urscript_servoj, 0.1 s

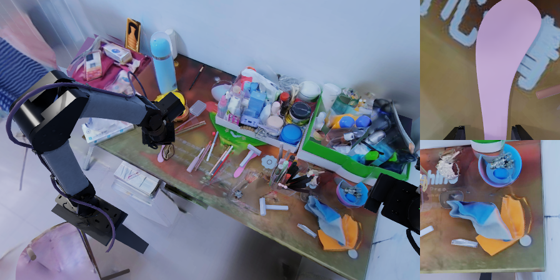R joints -14 74 91 -79 -7 -11, 275 -358 314, 47 1 -88, -2 -100 -2, 90. L joints -17 101 50 -30 -11 -50, 302 251 14, 19 14 -97, 56 -83 -1, 24. Camera -17 -110 800, 44 24 -87, 47 -88 0
servoj([-0.2450, 1.2999, 1.5906, -1.3827, -0.1200, -0.1975]) # right
rq_move(0) # right
servoj([-0.2988, 1.7652, 0.8668, -0.5233, -0.1983, -0.8788]) # left
rq_move(187) # left

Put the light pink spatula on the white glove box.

servoj([-0.2988, 1.7655, 0.8668, -0.5220, -0.1989, -0.8788]) # left
rq_move(190) # left
